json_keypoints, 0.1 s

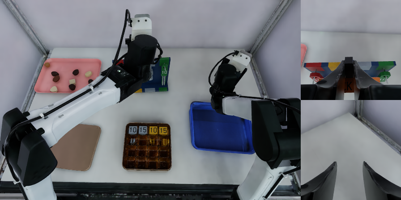R 518 -370 139, 80 -59 -11, -60 -80 0, 37. L 501 17 283, 98 6 -20, 6 -100 0, 12. Camera 27 -23 737, 49 1 -87, 1 -100 0
{"right": {"points": [422.6, -299.3, 153.1, 535.3, -347.5, 139.5, 501.3, -393.2, 139.2]}, "left": {"points": [383.6, 9.8, 306.5, 502.0, 0.8, 282.5, 500.0, 32.8, 282.5]}}

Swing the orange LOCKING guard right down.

{"right": {"points": [422.4, -299.4, 153.2, 535.2, -347.5, 139.5, 501.0, -393.5, 139.3]}, "left": {"points": [353.1, 9.3, 286.7, 471.1, 3.1, 261.3, 469.1, 32.1, 261.2]}}
